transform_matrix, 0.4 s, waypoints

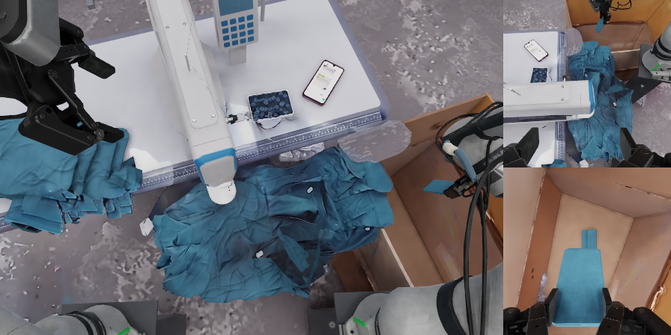R 340 -605 3, 0 0 -100, 56 -83 0, 52. L 294 140 559, 10 -49 -87, -98 -20 0, 89. Camera 66 -11 926, 36 -3 -93, -4 -100 1
right matrix: 0.825 0.565 -0.003 0.340 0.565 -0.825 0.003 -0.605 -0.001 -0.004 -1.000 0.003; gripper: 0.052
left matrix: 0.178 -0.979 0.098 0.294 -0.850 -0.203 -0.486 0.140 0.495 0.003 -0.869 0.559; gripper: 0.089

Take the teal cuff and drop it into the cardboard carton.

right matrix: 0.824 0.567 -0.003 0.341 0.567 -0.824 0.001 -0.605 -0.002 -0.002 -1.000 0.003; gripper: 0.020
left matrix: 0.178 -0.979 0.100 0.293 -0.849 -0.204 -0.487 0.139 0.497 0.002 -0.868 0.559
